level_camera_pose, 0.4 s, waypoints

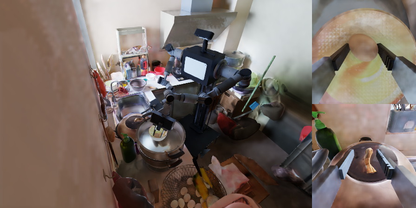R -106 889 972, -85 32 -41, -41 7 91, 40. L 9 865 722, -26 95 -17, -89 -16 44, 48. Camera 1113, 0 62 78, 100 0 0
R474722493415532459459507591040 L502716430474595483411484544048

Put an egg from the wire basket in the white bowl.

R474722493415532459459506591040 L502716430474595483411484543060
